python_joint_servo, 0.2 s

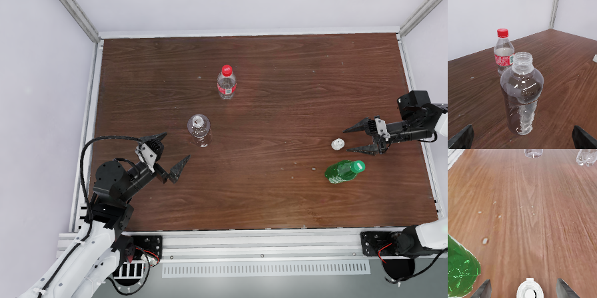R joints -3 108 64 -53 -60 -97, 305 -270 76, -3 86 -51, 100 1 -3, 57. L joints -15 58 13 29 29 6, 276 244 145, 69 -69 -24, -70 -71 2, 92. Camera 105 109 786, 25 0 -97, -2 -100 -1
right.servo_j([-0.044, 1.893, 1.115, -0.929, -1.042, -1.690])
right.gripper.move(0.057)
left.servo_j([-0.258, 1.007, 0.218, 0.512, 0.510, 0.111])
left.gripper.move(0.092)

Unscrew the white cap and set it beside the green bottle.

right.servo_j([-0.049, 1.859, 1.118, -0.952, -1.047, -1.694])
left.servo_j([-0.265, 1.023, 0.252, 0.503, 0.502, 0.110])
left.gripper.move(0.093)
